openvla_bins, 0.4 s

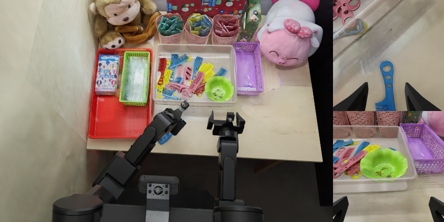R 245 14 1179, 7 -75 66, 100 7 -3, 99. L 50 42 1213, 37 -1 93, 69 67 -26, 47. Camera 1218, -1 -36 -93

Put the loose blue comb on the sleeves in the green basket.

128 128 128 128 128 128 253 128 128 128 128 128 128 119
